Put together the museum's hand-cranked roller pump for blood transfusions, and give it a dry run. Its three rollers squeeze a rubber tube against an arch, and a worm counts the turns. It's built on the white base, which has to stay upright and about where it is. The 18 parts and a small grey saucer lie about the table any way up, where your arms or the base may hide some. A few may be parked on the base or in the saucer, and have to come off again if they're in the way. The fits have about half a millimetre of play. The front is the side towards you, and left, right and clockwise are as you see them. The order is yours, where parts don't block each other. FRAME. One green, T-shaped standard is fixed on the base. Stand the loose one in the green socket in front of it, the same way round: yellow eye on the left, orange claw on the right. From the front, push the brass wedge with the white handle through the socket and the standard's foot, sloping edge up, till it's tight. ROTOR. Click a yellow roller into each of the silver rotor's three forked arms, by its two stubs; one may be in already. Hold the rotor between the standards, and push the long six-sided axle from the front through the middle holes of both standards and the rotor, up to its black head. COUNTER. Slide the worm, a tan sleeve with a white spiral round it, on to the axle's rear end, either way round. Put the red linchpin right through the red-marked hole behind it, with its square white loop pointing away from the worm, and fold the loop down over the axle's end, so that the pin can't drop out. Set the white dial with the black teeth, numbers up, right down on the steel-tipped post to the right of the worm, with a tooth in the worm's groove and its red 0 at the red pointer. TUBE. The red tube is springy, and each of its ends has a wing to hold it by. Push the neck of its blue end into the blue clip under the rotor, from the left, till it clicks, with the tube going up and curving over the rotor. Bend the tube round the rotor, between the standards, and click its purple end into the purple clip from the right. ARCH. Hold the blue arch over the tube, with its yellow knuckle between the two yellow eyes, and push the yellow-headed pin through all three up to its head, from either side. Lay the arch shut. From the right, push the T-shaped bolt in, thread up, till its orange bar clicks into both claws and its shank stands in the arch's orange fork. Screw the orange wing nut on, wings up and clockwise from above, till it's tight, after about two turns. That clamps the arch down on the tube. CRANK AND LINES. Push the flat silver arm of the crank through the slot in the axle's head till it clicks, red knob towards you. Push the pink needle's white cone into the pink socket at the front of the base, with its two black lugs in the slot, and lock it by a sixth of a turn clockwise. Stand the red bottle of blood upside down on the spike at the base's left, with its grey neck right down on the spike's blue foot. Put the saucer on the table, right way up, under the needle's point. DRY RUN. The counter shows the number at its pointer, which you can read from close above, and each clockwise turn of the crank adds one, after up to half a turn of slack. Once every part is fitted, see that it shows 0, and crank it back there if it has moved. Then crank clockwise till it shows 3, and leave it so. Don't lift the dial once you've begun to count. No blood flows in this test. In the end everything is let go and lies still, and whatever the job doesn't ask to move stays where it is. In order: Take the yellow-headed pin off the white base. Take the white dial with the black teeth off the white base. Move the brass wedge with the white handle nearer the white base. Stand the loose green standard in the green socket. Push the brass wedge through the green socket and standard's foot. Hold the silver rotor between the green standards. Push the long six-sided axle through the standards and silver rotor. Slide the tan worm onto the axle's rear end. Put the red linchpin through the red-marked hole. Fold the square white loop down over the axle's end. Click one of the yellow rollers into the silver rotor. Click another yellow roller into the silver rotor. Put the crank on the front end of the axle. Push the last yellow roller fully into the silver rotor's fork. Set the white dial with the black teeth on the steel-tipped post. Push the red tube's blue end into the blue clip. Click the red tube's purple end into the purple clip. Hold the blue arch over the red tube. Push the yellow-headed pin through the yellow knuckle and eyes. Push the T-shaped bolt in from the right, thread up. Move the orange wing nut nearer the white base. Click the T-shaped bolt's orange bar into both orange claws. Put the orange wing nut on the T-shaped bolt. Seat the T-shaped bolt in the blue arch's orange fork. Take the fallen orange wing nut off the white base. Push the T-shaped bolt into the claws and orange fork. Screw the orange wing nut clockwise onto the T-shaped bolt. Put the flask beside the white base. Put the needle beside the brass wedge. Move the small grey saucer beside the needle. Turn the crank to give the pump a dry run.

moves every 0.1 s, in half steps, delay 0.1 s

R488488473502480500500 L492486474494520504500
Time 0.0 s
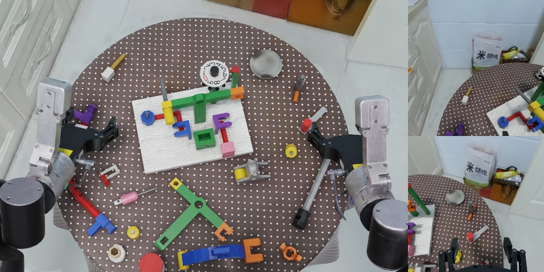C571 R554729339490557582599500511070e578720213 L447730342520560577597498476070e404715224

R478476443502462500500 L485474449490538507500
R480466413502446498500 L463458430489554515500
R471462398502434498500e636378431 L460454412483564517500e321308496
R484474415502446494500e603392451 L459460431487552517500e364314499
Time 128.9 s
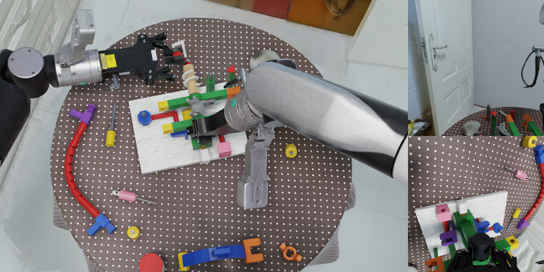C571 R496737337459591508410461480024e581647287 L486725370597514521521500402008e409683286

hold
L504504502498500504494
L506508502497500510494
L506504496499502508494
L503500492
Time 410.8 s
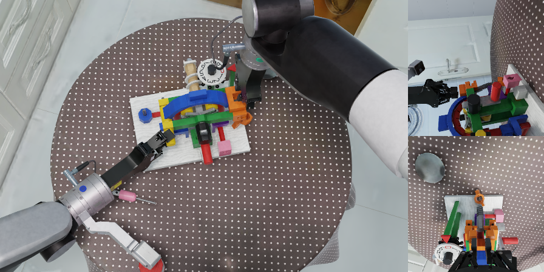C571 R513727352489599498520500402012e561635290 L481736336574513566485599497016e378685253

R498502498
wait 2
R524508502499500508515
R551514509497502518515
R553534511494504526510
R533548508494502532500
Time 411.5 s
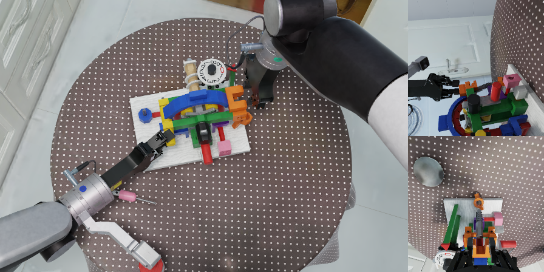C571 R517729353483599496521500402024e565637290 L481736336574513566485599497016e378685253

R514558501492502535500
R510558499492502535500
R494556496492502531500
R486550493494502524500
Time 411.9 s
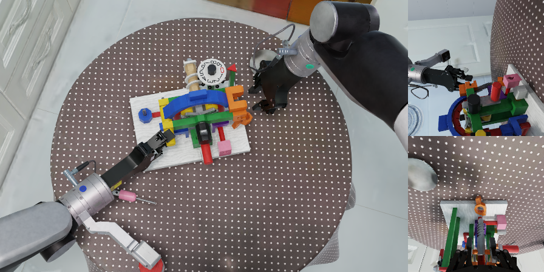C571 R520739354458590492520500402026e573649290 L481736336574513566485599497016e378685253

R480538493495502518500
R482530495497500512500
R486524497498500506500
R488520495
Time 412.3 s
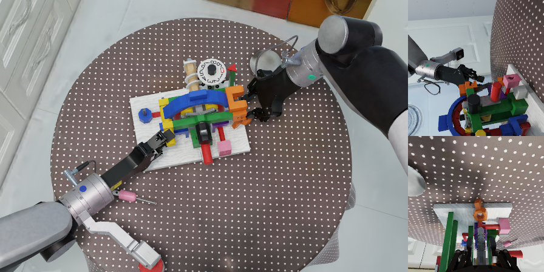C571 R517747353448585489520500402026e572658290 L481736336574513566485599497016e378685253

R490512499
R492510501
R492510501
R490512499
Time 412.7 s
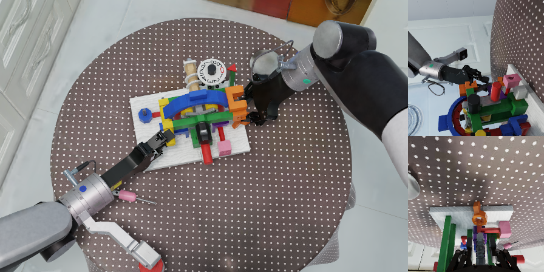C571 R516749352448584489519499402026e571660290 L481736336574513566485599497016e378685253

R490514499
R494510500
R496504500
hold
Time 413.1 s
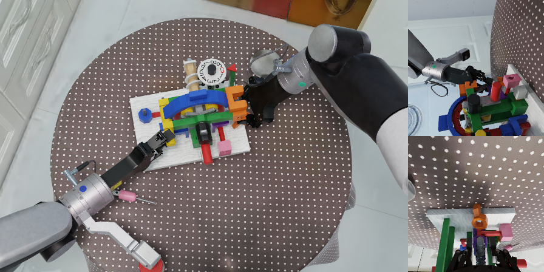C571 R514751352447584489519499402026e570661290 L481736336574513566485599497016e378685253

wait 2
R498500500500500502495
R500500500500500502495
R500500500500500500494
R502500502500500500494
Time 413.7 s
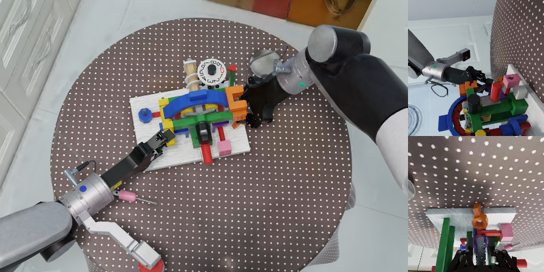C571 R514751352447584489520499402022e570661290 L481736336574513566485599497016e378685253

R502500502500500500494
R500500500500500500494
R500500498500500500494
R500500498500500500495
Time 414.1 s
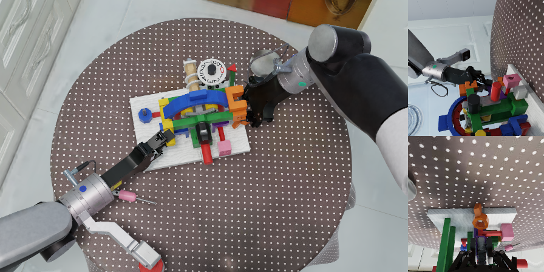C571 R514751352447584489519500402015e570662290 L481736336574513566485599497016e378685253

R502500500500500500495
R502500500500500500495
R502500502500500500495
R502500502500500500507
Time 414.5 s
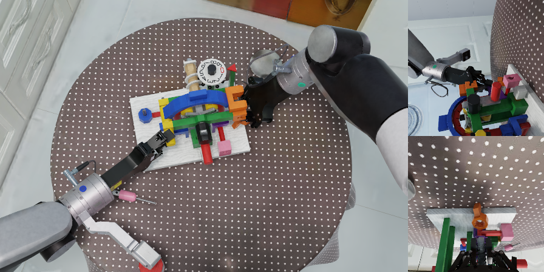C571 R514751352447584489520500402014e570662290 L481736336574513566485599497016e378685253

hold
hold
hold
R506498502503500488500
R512494503507500478500
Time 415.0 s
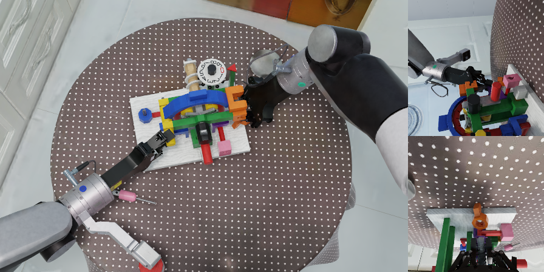C571 R514751352448585489519499402014e569661291 L481736336574513566485599497016e378685253

R514492505506498472500
R514492505506498472500
R512490503506498472500
R512490503506500472500
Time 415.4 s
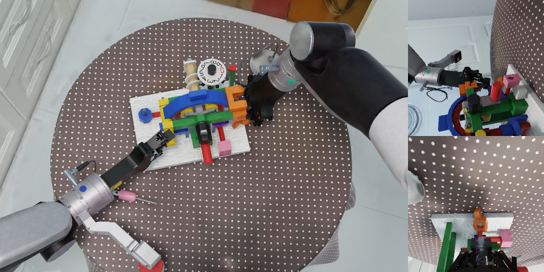C571 R516751353463592492520500402014e568655291 L481736336574513566485599497016e378685253

R512488503506500474500
R510488503506498476500
R506490502505498486500
R504488502502498494500
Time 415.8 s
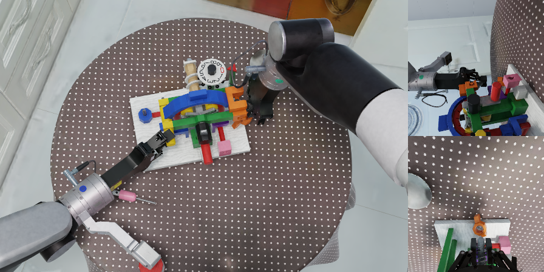C571 R519749353482598496519500402014e564649292 L481736336574513566485599497016e378685253

R508488503502500496500
R510486505502500494500
R508486503
R508486503
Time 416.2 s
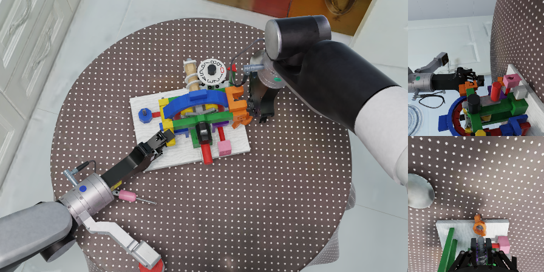C571 R520747353484599497520500402014e563647292 L481736336574513566485599497016e378685253

R508486501
R510484501
R508486501
R506484502
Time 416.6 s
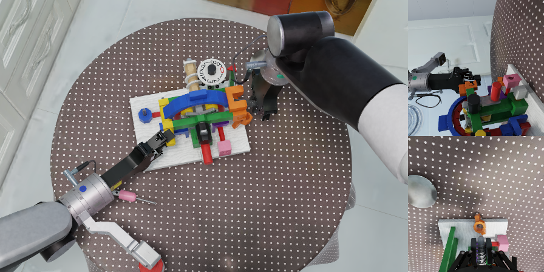C571 R521745354485599497520500402014e564645292 L481736336574513566485599497016e378685253

R506484502
R506482502
R504484502
R502484502
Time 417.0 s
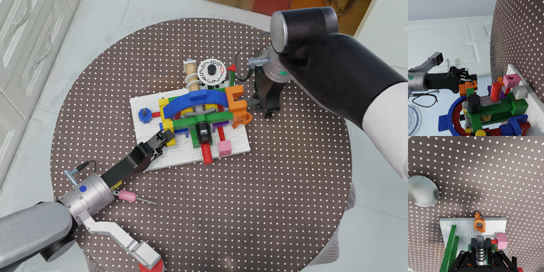C571 R522742354485599497520500402014e565644291 L481736336574513566485599497016e378685253

R502484502
R502482500
R500482500
R498482500
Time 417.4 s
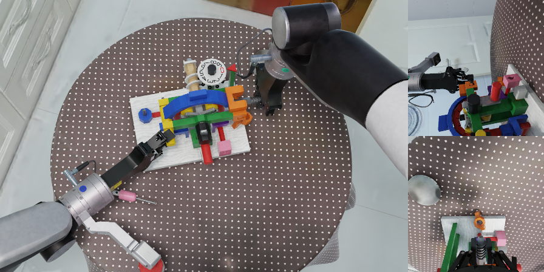C571 R523739354486599497520500402014e565642291 L481736336574513566485599497016e378685253

R496482500
R496482500
R496484500
R496490498
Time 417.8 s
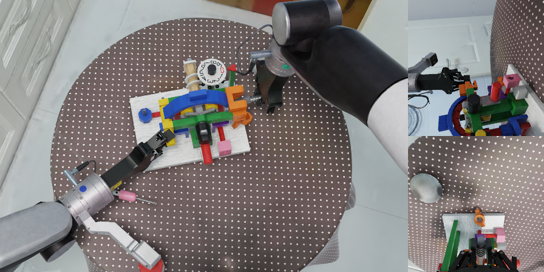C571 R523737354486599497520500402014e565641291 L481736336574513566485599497016e378685253

R496494498
R496496500
R496496500
R496496500
R496496500
R496496500
R496496500
R498496500
R498496500
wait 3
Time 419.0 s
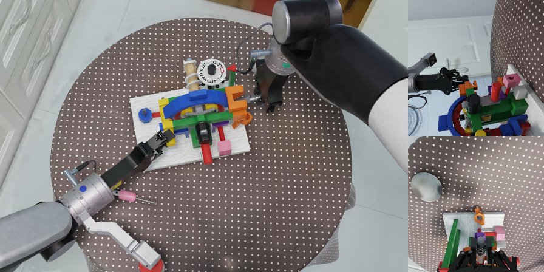C571 R523736354486599497520500402014e566640291 L481736336574513566485599497016e378685253

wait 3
R498498498503500490500
R498494500505500480500
R498490500504498476500
R496490500505498478500
R496488498505500478500
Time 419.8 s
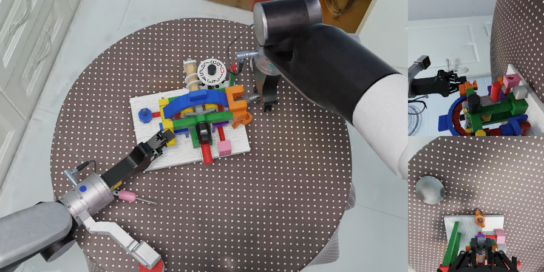C571 R522734354496600499519500402014e561638291 L481736336574513566485599497016e378685253

R494486498505500480500
R496490500503498486500
R496492500501498492500
R494492498500500494500
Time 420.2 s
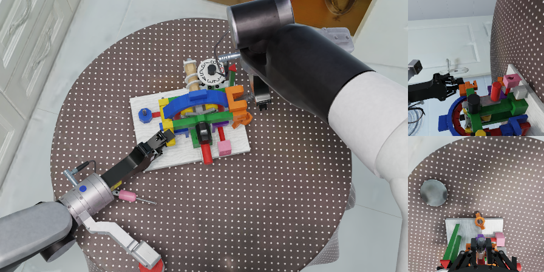C571 R521732354509600502520500402014e555635291 L481736336574513566485599497016e378685253

R494490498
R494490498
R492490499
R492492499
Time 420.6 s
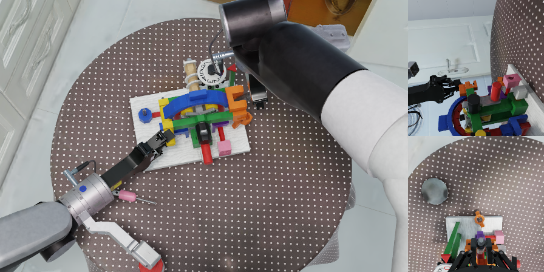C571 R520730354511599502520500402014e553634291 L481736336574513566485599497016e378685253

R496496498
hold
hold
hold
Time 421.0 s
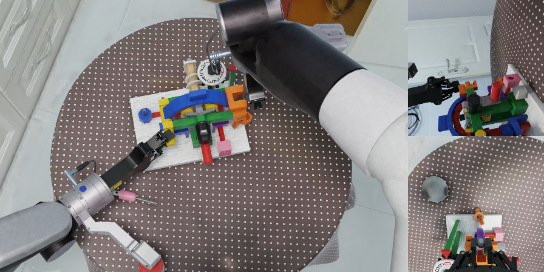C571 R519729353511599502520500402014e552634291 L481736336574513566485599497016e378685253

hold
R496498498502500494500
R492494497503500490500
R490494497503500490500
R488496497502500494500
R488496497500500494500
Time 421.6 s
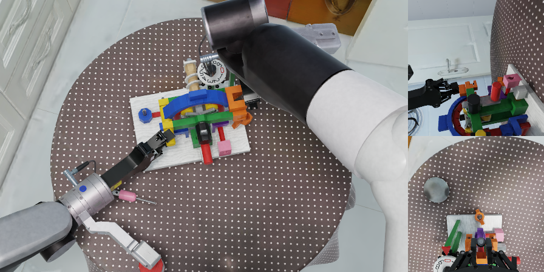C571 R518728353516599504519501402014e549633290 L481736336574513566485599497016e378685253

R490496497
R488498497
R490500497502500498500
R488500497
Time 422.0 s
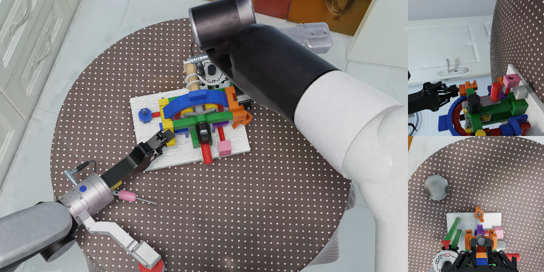C571 R515727353519598504519500402014e546633290 L481736336574513566485599497016e378685253

R486500497
R484500497
R486500497
R486502495
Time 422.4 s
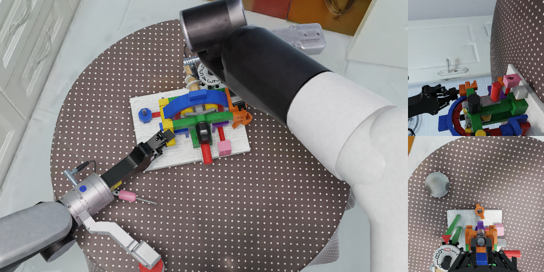C571 R513727352519598505519501402014e544633290 L481736336574513566485599497016e378685253

R486504495
R488506497
R492506497
R498506496
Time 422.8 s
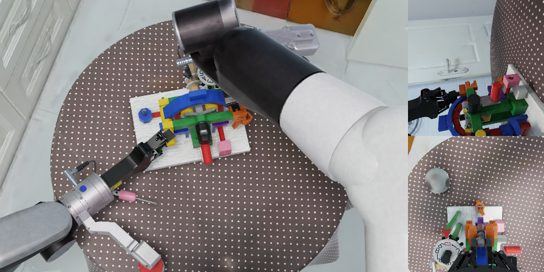C571 R510727352519598505519501402014e543633290 L481736336574513566485599497016e378685253

R500504498
R500504498
R500504498
R500504498
R500504498
R500504498
R500504500
R500500500
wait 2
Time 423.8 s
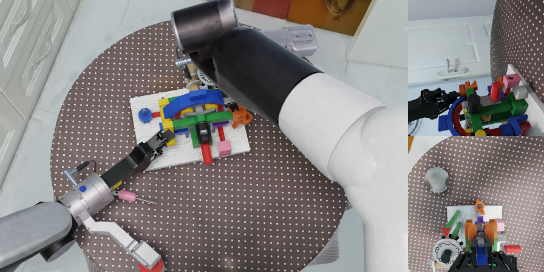C571 R510727352519598505519501402014e543633290 L481736336574513566485599497016e378685253

hold
hold
R498500500
R498498500
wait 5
R498498500502500498500
R498500500502500496500
R498500500502500494500
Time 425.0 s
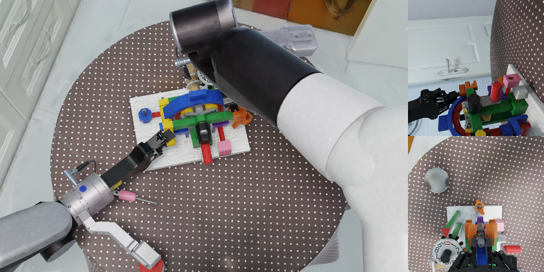C571 R510727352520598505519501402014e542633290 L481736336574513566485599497016e378685253

hold
R498500500502500496500
R498500500502500494500
hold
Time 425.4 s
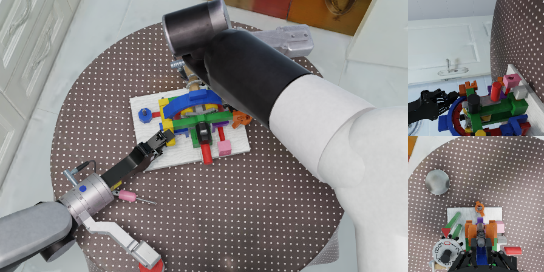C571 R510727352523597506519501402014e540634290 L481736336574513566485599497016e378685253

hold
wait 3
R500502500500500502500
hold
R500502500498500504500
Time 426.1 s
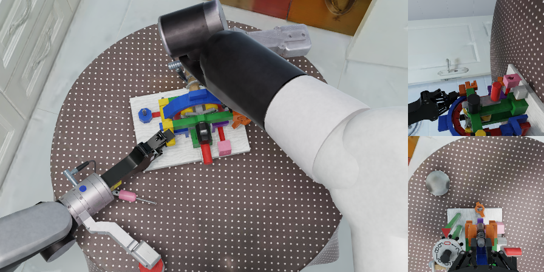C571 R510727352525597506519501402014e539634290 L481736336574513566485599498016e378685253

hold
hold
hold
hold
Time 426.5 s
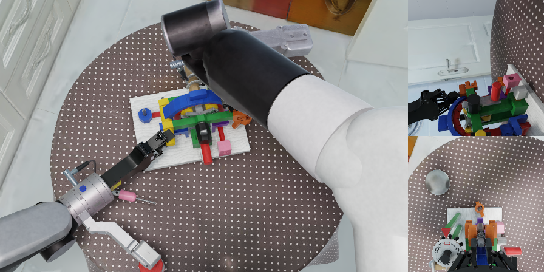C571 R510727352523597505519501402014e540634290 L481736336574513566485599498016e378685253

R500502500500500500509
hold
hold
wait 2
R500502500500500500514
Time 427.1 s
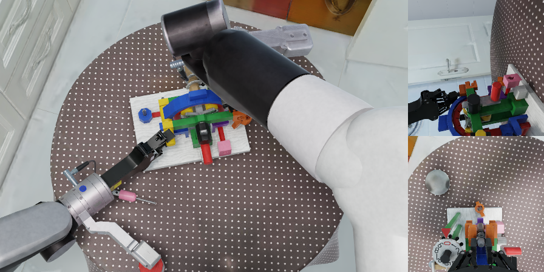C571 R510727352523597505519501402014e540634290 L481736336574513566485599498016e378685253

hold
R502500502500500500496
R502498502502500500488
R502498502502500500491
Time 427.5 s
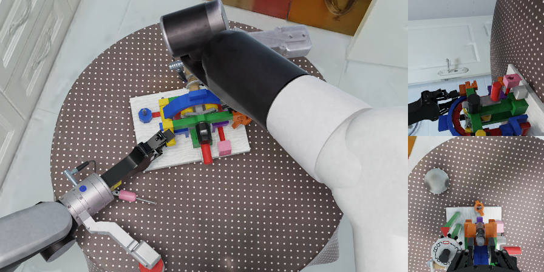C571 R509727351523597505520500402023e540634290 L481736336574513566485599498016e378685253

R504498502
R506498504
R504498504
R504496504
R504498504
R504498504
R504498504
R504498504
R504498504
R504498502500502500514
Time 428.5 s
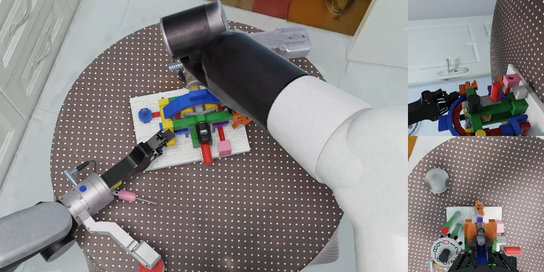C571 R509727351523597506520501402014e540634290 L481736336574513566485599498016e378685253

R502498502500502500514
R502498500500500500510
hold
hold
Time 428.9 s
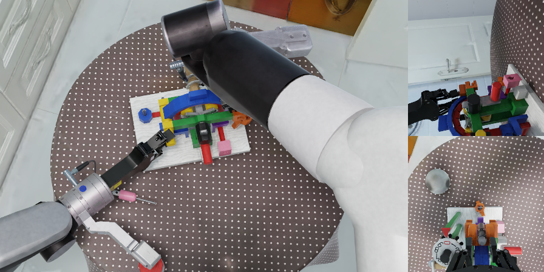C571 R509727352523597506519501402027e540634290 L481736336574513566485599498016e378685253

hold
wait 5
R502484502
R504468502
R524444500500504502510
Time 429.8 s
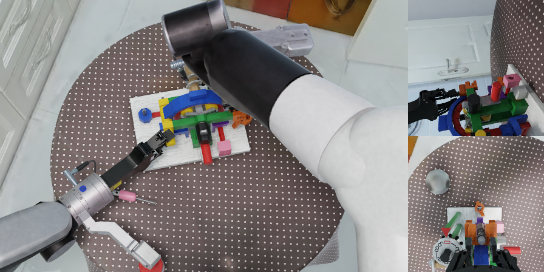C571 R510725352523597506520501402028e541632289 L481736336574513566485599498016e378685253

R542430499502508506510
R536452504510530527507
R520486505515550547500
R518506501516556553500
